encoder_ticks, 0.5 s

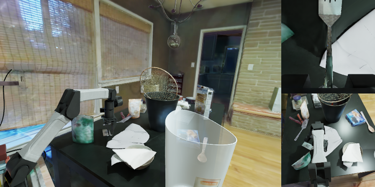R joints 10 139 134 -87 0 -59, 437 38 95, -3 0 -100, 93 -37 -3, 16. Camera 30 -626 518, 69 69 -22, 71 -70 2
2159,3629,3572,1057,2045,1381,16

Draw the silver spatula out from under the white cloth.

2159,3629,3572,1060,2045,1381,36
